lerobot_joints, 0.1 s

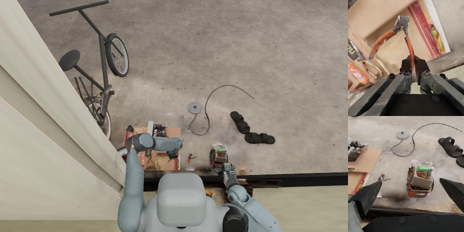R joints -115 32 43 138 60 -19 29, 383 -282 283, 82 9 -57, 12 -99 1, 101. L joints -32 -88 115 -73 -150 38 -29, 496 68 92, 6 14 -99, -51 -85 -15, 7. Camera -102 11 1548, 57 2 -82, 0 -100 -2
{"right_j1.pos": -115.1, "right_j2.pos": 31.8, "right_j3.pos": 43.2, "right_j4.pos": 138.3, "right_j5.pos": 59.9, "right_j6.pos": -18.5, "right_j7.pos": 28.5, "right_grip.pos": 100, "left_j1.pos": -32.5, "left_j2.pos": -87.7, "left_j3.pos": 115.0, "left_j4.pos": -73.5, "left_j5.pos": -150.1, "left_j6.pos": 37.5, "left_j7.pos": -29.0, "left_grip.pos": 7}

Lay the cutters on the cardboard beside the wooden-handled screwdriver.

{"right_j1.pos": -115.1, "right_j2.pos": 31.8, "right_j3.pos": 43.2, "right_j4.pos": 138.3, "right_j5.pos": 59.9, "right_j6.pos": -18.5, "right_j7.pos": 28.5, "right_grip.pos": 100, "left_j1.pos": -29.6, "left_j2.pos": -84.5, "left_j3.pos": 109.6, "left_j4.pos": -73.8, "left_j5.pos": -156.6, "left_j6.pos": 33.9, "left_j7.pos": -40.3, "left_grip.pos": 0}
